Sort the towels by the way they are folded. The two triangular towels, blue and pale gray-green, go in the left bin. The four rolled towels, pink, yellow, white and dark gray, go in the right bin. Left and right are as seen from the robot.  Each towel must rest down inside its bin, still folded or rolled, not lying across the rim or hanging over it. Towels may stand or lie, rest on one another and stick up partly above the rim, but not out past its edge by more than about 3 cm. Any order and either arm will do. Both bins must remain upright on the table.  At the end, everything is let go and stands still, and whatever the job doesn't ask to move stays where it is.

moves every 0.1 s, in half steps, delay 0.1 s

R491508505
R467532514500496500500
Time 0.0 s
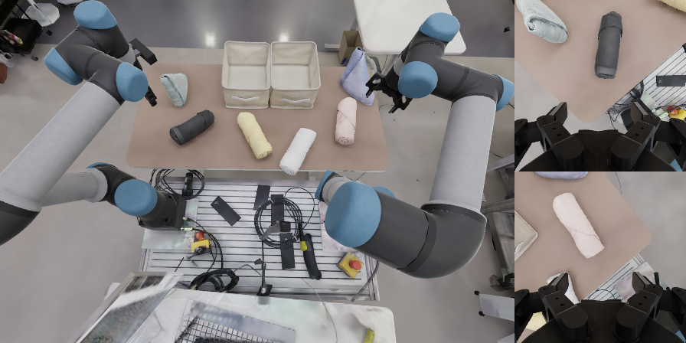C570 R609674376500600501574500432085 L405674381500600499572500431085

R429566527500492500500
R381610533499486501500
R332650529499482501500
R287682510497478500500
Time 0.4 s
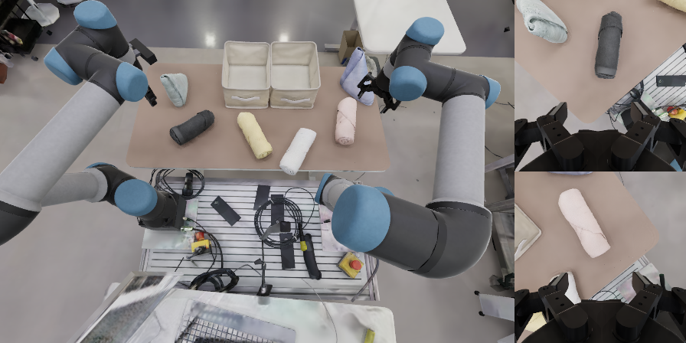C570 R601681379500600502575501434085 L405674381500600499572500431085

R323648499497482500500
R305660470497480500500
R297666439497480500500
R340634441497484500500
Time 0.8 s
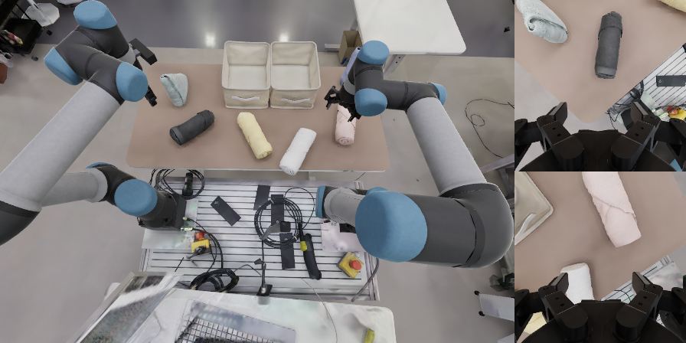C570 R579699380500600501581501441085 L405674381500600499572500431085

R334640416497482500500
R346632400497482500500
R360624392497484500500
R390602403497486500500
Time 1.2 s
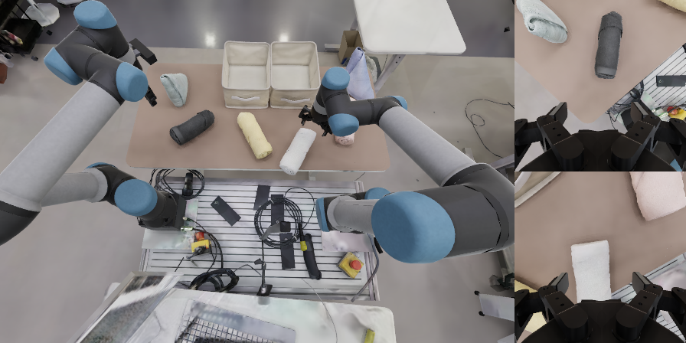C570 R558716372500600501585500447085 L405674381500600499572500431085

R427572426497492500500
R458544451
R479526471
R491514484
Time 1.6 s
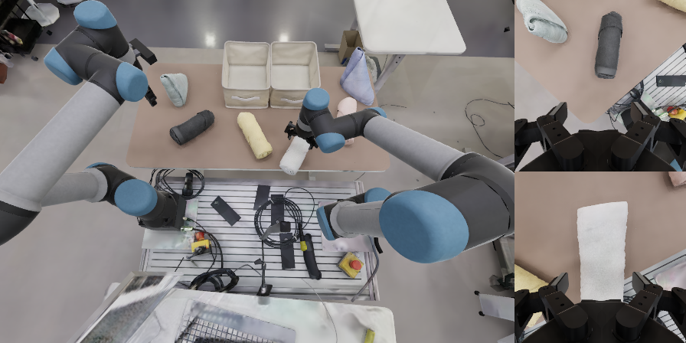C570 R547725363500600500587500451085 L405674381500600499572500431085

R496510490
R499506493
R500506494
R500504494
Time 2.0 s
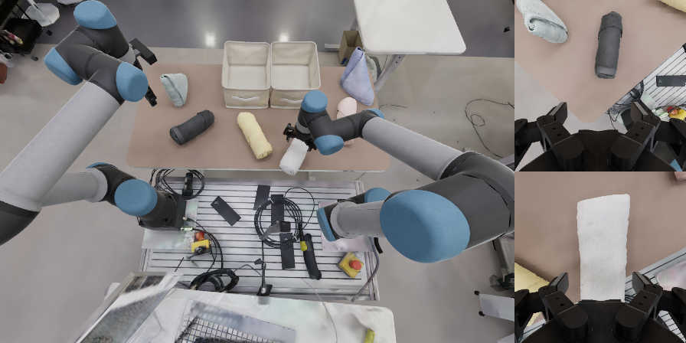C570 R546726361500600500587500451085 L405674381500600499572500431085

hold
hold
hold
hold
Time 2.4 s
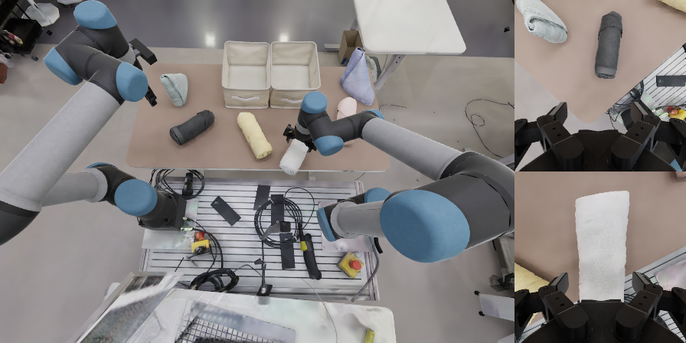C570 R546727361500600499587500451085 L405674381500600499572500431085

hold
R501510501
R506522500
R507530499
R507540499
R506544500
R503548500
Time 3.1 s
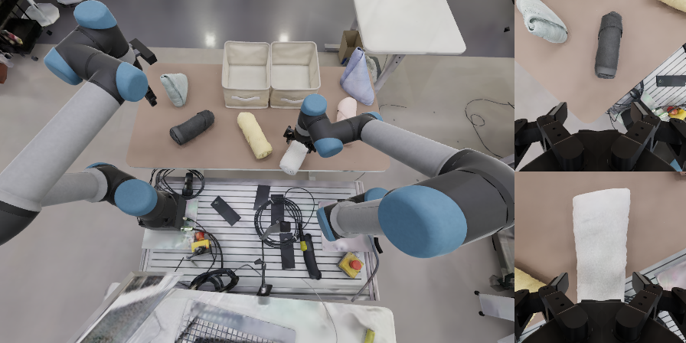C570 R547730361500600499587500451085 L405674381500600499572500431085

R501550501
R501550501
R501550501
R501550501
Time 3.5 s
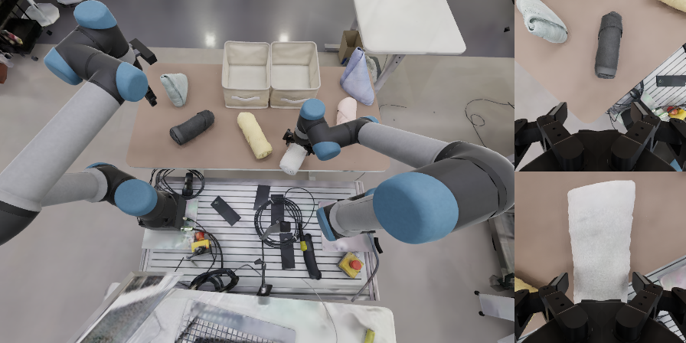C570 R547736361500600500587500451085 L405674381500600499572500431085

R503546500
R503548500
R503548500
R501548501
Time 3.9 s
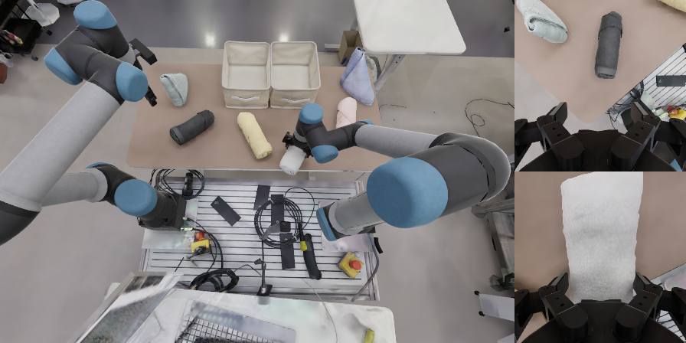C570 R547742361500600500587500451085 L405674381500600499572500431085

R501536501500502500460
R501524501500502500460
R501514501500502500460
R501508501
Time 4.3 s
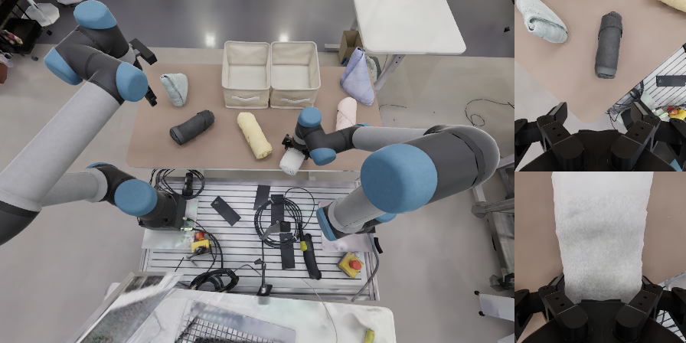C570 R547746361500600500587500451079 L405674381500600499572500431085

R503504500500502500460
R501504499500500500460
R503498497500500500460
R501492499500500500460
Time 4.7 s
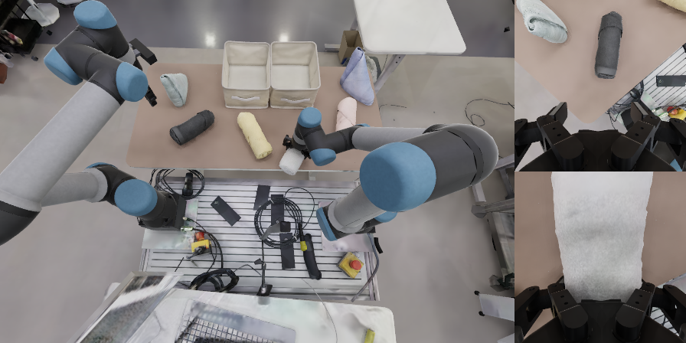C570 R547746361500600500587500451068 L405674381500600499572500431085

R501480499499500499460
R501470499
R501460501
R501452501
